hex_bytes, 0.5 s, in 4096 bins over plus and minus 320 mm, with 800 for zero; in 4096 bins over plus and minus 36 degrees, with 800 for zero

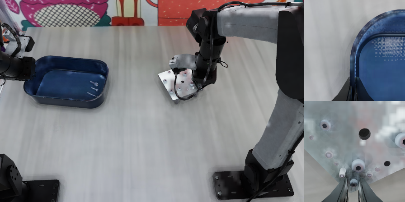R 168 584 433, 0 100 -2, 18 2 98, 15. L -369 585 465, 8 89 46, 100 -5 -8, 4. Camera 636, 2 85 53, 100 -3 0

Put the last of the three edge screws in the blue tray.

81D8347B8808815803FFF8007FE800800800800FDC
